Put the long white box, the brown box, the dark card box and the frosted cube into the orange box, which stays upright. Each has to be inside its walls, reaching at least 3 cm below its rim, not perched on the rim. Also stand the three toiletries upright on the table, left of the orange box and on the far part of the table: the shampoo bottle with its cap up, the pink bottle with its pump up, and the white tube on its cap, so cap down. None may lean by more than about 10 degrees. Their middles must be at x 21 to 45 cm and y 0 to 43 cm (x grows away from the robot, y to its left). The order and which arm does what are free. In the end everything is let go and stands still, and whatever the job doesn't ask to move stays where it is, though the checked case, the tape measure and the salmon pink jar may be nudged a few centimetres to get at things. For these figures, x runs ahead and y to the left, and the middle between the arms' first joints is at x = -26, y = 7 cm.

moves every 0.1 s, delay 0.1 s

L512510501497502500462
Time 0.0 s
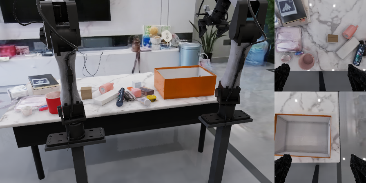C522 R589535517488586550598502521094 L417539477493589546597497522094

L523520503494503499462
L540534504489504498481
L548540506487503497500
L552545507484501496500
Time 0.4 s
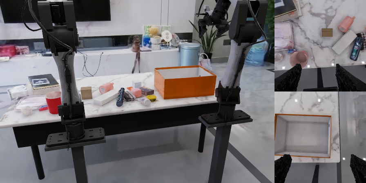C522 R589535517488586550598502521094 L427547478499593537599495515057

L552548508481498495500
L553552509479497494500
L555553508479496494500
L557552508482499495500
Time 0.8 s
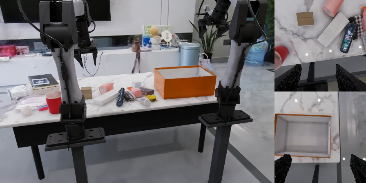C522 R589535517488586550598502521094 L446564481506598516599492510057

L559551508486501495500
L558548507492506496500
L555545507497509497500
L546536507500509497500
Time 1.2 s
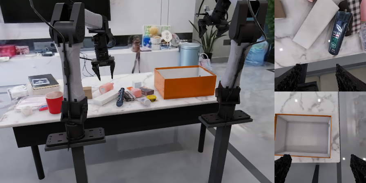C522 R589535517488586550598502521094 L464581483509600502600491504057

L539530507501508498500
L523519505501504498500
L512511502
L504504500
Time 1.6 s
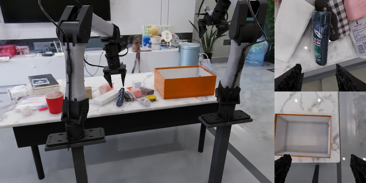C522 R589535517488586550598502521094 L475589485510599502599490495057

L502503497
L501503496497499500500
L501503495496499500500
L501503495496500500500
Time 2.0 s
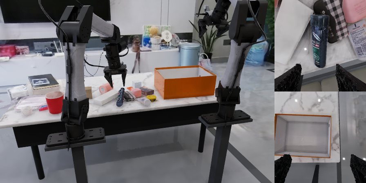C522 R589535517488586550598502521094 L476589486511599504599489495057

L501502496
L501500497
L500499497
L500498497
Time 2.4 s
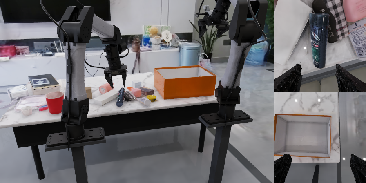C522 R589535517488586550598502521094 L476590486511599502599489496057

L500498498
L499498498
L500498499
L500498500
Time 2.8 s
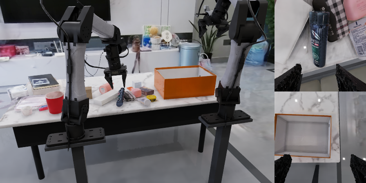C522 R589535517488586550598502521094 L476591485511599501599489496057

L500498501
L501498502
L501498502
hold
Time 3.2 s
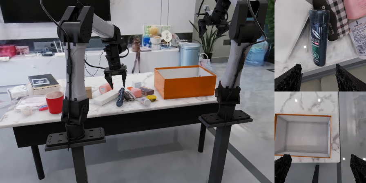C522 R589535517488586550598502521094 L476590485511599501599489496057

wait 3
L501512500
L503523499499499500500
L504537499498499500500
L504548498497499500500
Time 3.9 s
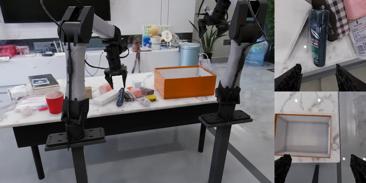C522 R589535517488586550598502521094 L476592485511599499599489495057

L504544502
L504536505
L504522507504499498500
L503513505504499498500
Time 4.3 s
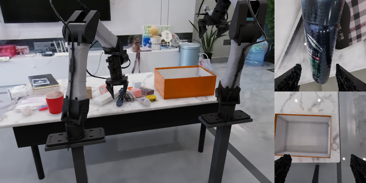C522 R589535517488586550598502521094 L477604484509599495599490496057

L502508503503499499500
L501508501
L500508500
L500508499
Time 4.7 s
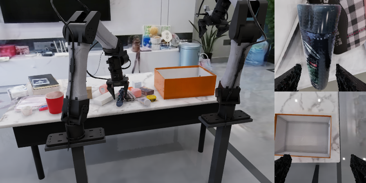C522 R589535517488586550598502521094 L478605485510599498599489496057

L499506499
L500504500
hold
hold
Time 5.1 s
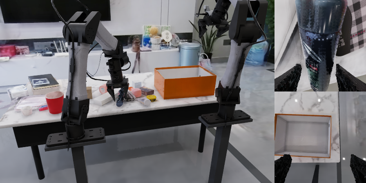C522 R589535517488586550598502521094 L478606485511599498599489497057

hold
hold
hold
L499500499500500500460
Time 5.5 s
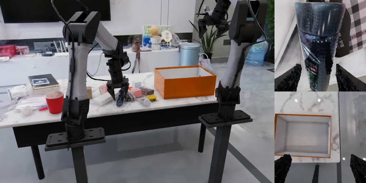C522 R589535517488586550598502521094 L478607485511599499599489497057

L499500499500500500460
L499500499500500500464
L499500500500500500468
L499499500500500500468
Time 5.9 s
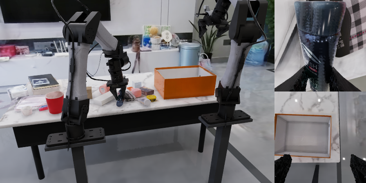C522 R589535517488586550598502521094 L478607485511599499599489497033

L499500500500500500468
L498485501
L497471503502500499490
L493448514509501497490
L489426526516501494490
L479412551528501490490
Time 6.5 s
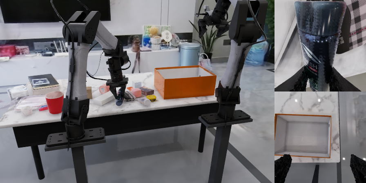C522 R589535517488586550598502521094 L477603486511599499599489497033

L469409567534500488490
L460425578538502489490
L459438585541504489490
L460448593548508490490
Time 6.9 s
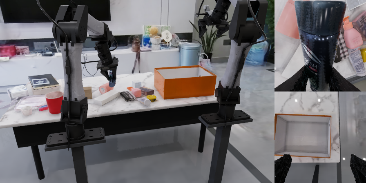C522 R589535517488586550598502521094 L465585503518595525598481499033

L461448600554511491490
L461454601557513494490
L461460599557514497490
L461465597557514500490
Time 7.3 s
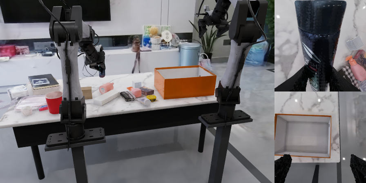C522 R589535517488586550598502521094 L450578527526576559596476488033

L460463594558514503490
L460462590558512505490
L461461587558511507490
L466464581556509509490
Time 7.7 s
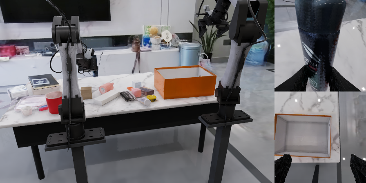C522 R589535517488586550598502521094 L436586550532550580595480475033

L470464576554507510490
L480466557547505510490
L486468542540504510490
L491467528531503509490
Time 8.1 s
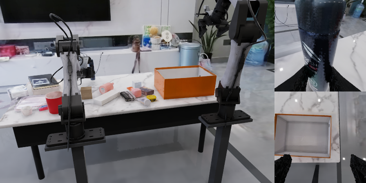C522 R589535517488586550598502521094 L428597570533526591594492468033

L492466523526503507490
L494484517514503505490
L495505512504503502490
L495504509503502502490
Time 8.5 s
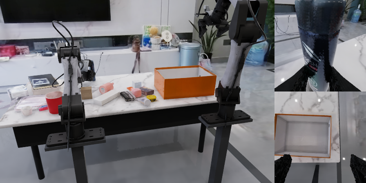C522 R589535517488586550598502521094 L427599575535517592594497465033

L495503506
L495503504
L495503503
L495503503
L495503503
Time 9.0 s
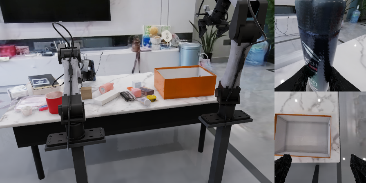C522 R589535517488586550598502521094 L427599576535516592593498464033

L495503503
L495503502
L495503501
L496503500
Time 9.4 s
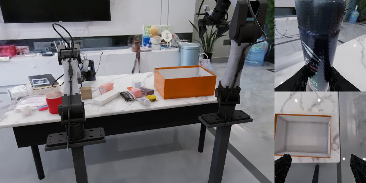C522 R589535517488586550598502521094 L427599576537514592593499463033

L496503500
L496503500
L496503500
L497503499
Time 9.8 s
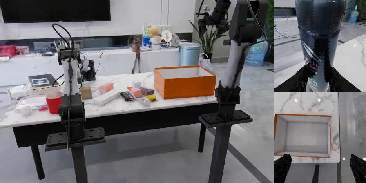C522 R589535517488586550598502521094 L427599577537514592593500463033

L498503499
L499503499
L499503499
L499503499
L499503499
L500503499
L500503499
L500503499
L500503499
L500503500
L499503499499499500525
L500503500499499500525
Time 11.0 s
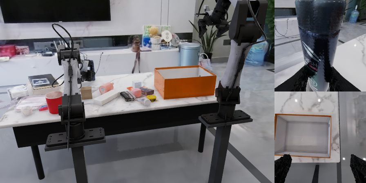C522 R589535517488586550598502521094 L426599576537514592593500463034

L500502500499499500522
L503493501
L505482502504502500500
L505480503505503501500
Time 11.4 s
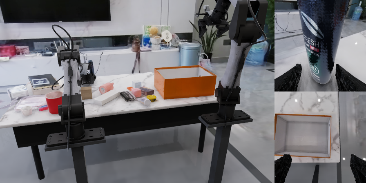C522 R589535517488586550598502521094 L425605576534519592594497466056

L503471491502503500500
L499463479499503500500
L502452457494504500500
L504440442490504501500
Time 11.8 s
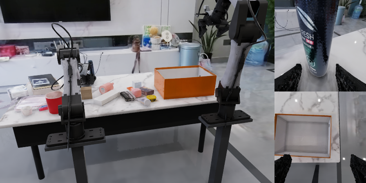C522 R589535517488586550598502521094 L425605571535523591594495466056

L515436432488506503500
L527441427486508505500
L539460424481510507500
L547480420477511508500
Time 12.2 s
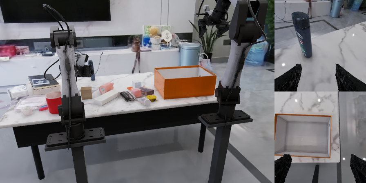C522 R589535517488586550598502521094 L428588550535536586593493465056

L551495417475511510500
L554504413474512511500
L549509411476511512500
L543512410479511512500
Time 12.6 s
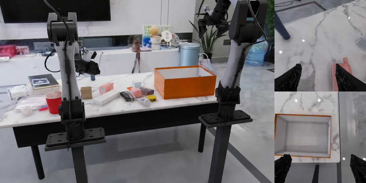C522 R589535517488586550598502521094 L443584526539557572590493457056

L535518415485509511500
L528521422491509509500
L519520439496507507500
L513515454500506506500
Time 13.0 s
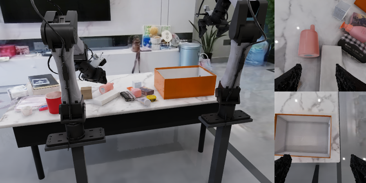C522 R589535517488586550598502521094 L454590501539571559586495449056

L508504476503504504500
L506497490504503502500
L504491500504502501500
L504490501504502500500
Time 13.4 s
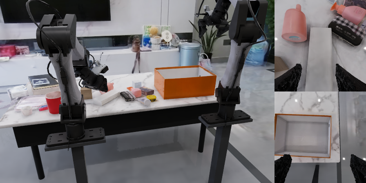C522 R589535517488586550598502521094 L456595492538574556585497447056

L505490501504502500500
L505490501504502500500
L505491501504502499500
L503493501
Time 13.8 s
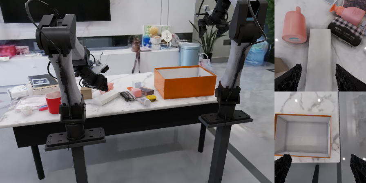C522 R589535517488586550598502521094 L456594492538573557584498446056

L502497501
L502499500
L502499500
L502499500
L502499500
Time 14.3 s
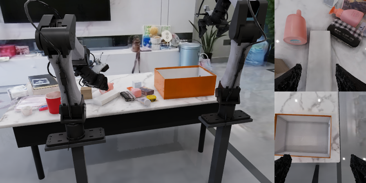C522 R589535517488586550598502521094 L457593492538573558584499446056

L502499500
L501499500
hold
hold
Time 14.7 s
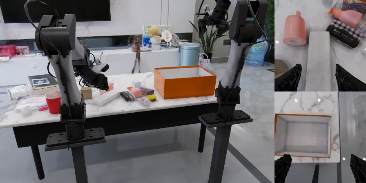C522 R589535517488586550598502521094 L457593492539572558584499445056

hold
hold
L502510505500499500523
L506519509500499500523
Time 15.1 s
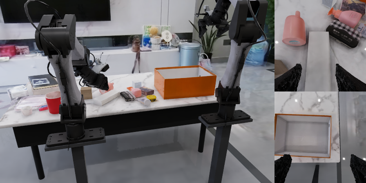C522 R589535517488586550598502521094 L457593492539572558583499445062

L509532513499498500512
L509543516498497500500
L505539517498496501500
L502531517500496501500
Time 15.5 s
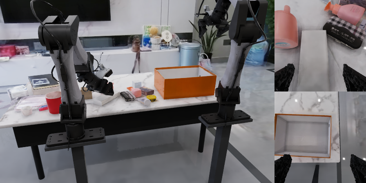C522 R589535517488586550598502521094 L461602494541572556582498442079

L499516515502495501500
L497510510501495501500
L496507506499495501500
L495508503498495501500
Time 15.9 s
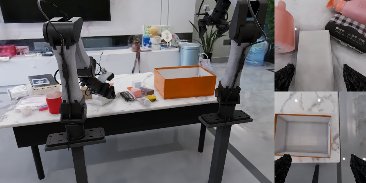C522 R589535517488586550598502521094 L462605497541570558582500442079

L495510501497496501500
L496510501496496501500
L496510500496496501500
L497507500497497501500
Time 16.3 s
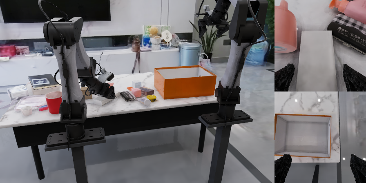C522 R589535517488586550598502521094 L462606498540571558583500444079

L499502500
L500500500
hold
hold
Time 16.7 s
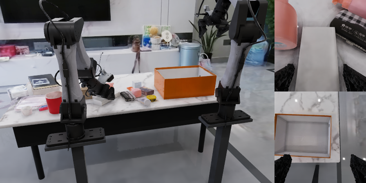C522 R589535517488586550598502521094 L461608498538572558584499446079

hold
L500500500500501500460
L500500500500501500460
L500499500500501500460
